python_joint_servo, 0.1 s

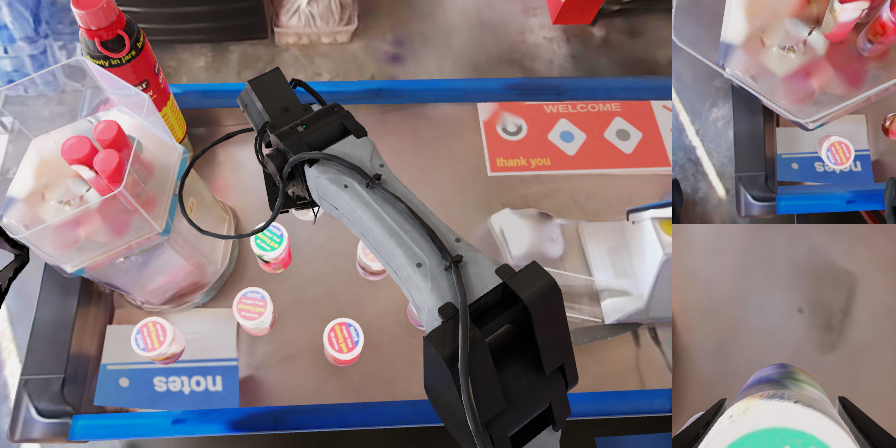R joints 33 130 116 -56 7 21, 451 10 92, 34 6 -94, 18 -98 0, 51. L joints 12 77 99 -85 5 11, 272 291 316, 47 0 -88, -1 -100 -1, 98. Camera 118 -27 711, 41 -1 -91, -1 -100 0
right.servo_j([0.569, 2.276, 2.018, -0.983, 0.126, 0.361])
right.gripper.move(0.051)
left.servo_j([0.204, 1.338, 1.731, -1.479, 0.092, 0.198])
left.gripper.move(0.098)

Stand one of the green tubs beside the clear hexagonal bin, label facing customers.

right.servo_j([0.605, 2.392, 2.145, -0.998, 0.268, 0.647])
right.gripper.move(0.045)
